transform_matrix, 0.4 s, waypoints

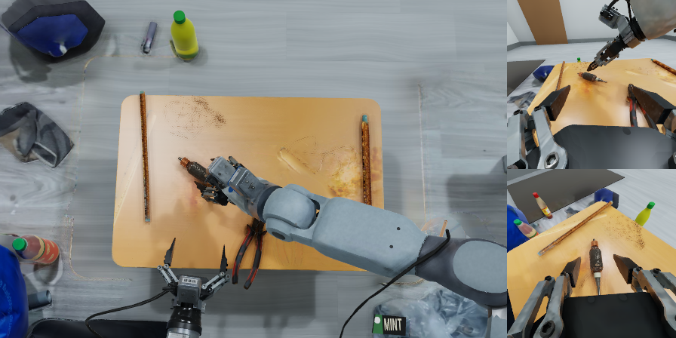R 582 220 71, 41 58 -70, 82 -57 0, 60. L 425 223 110, 96 -11 -26, -12 -99 -1, 101. Camera 296 116 1365, 22 0 -98, 2 -100 1
right matrix: 0.398 0.822 0.407 0.582 0.580 -0.570 0.582 0.220 0.710 0.005 -0.704 0.071; gripper: 0.060
left matrix: 0.258 -0.115 0.959 0.425 -0.039 -0.993 -0.109 0.223 0.965 -0.010 -0.260 0.110; gripper: 0.101

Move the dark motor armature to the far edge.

right matrix: 0.400 0.827 0.396 0.591 0.582 -0.563 0.587 0.237 0.708 -0.005 -0.706 0.024; gripper: 0.061
